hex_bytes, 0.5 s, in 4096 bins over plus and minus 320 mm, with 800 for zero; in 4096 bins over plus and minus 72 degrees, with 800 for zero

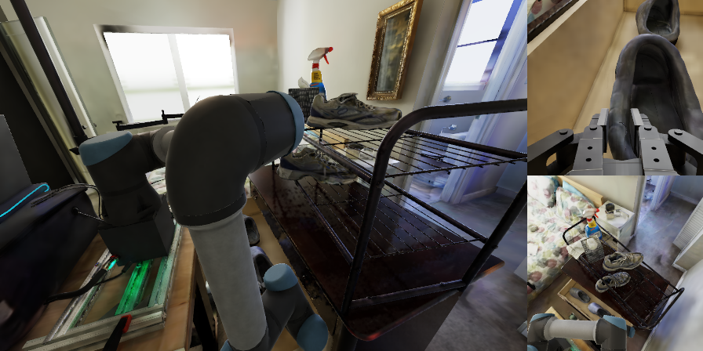R -38 654 439, -44 48 76, 87 1 50, 18. Camera 442, -2 43 90, 100 5 0

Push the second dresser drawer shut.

8597F47C58047F380A958
